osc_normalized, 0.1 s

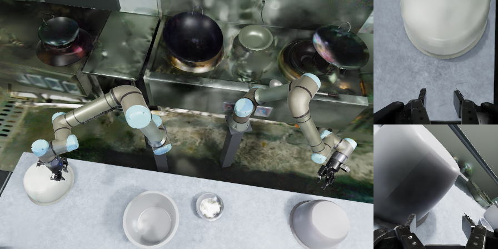R -572 -617 149, -59 73 -35, 37 63 68, 71. L -261 843 245, -9 3 -100, 92 -37 -9, 43. Camera -896 258 1676, 50 -10 -86, -19 -98 0

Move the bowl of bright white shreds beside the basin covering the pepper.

[0.000, 0.000, 0.000, 0.000, 0.000, 0.000, -0.61, -0.199, -0.254, 0.025, 0.038, -0.025, -0.007, 0.02]
